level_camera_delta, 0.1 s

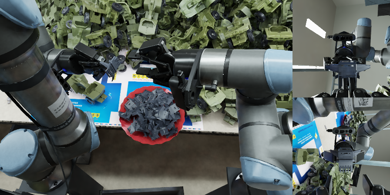R -27 379 338, -86 34 37, -32 -94 14, 52. L -102 409 362, 86 -34 -37, 31 94 -14, 6. Camera 731, 0 85 53, 100 1 0

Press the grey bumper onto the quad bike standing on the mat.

R454517520498496502501 L500500500500500500494
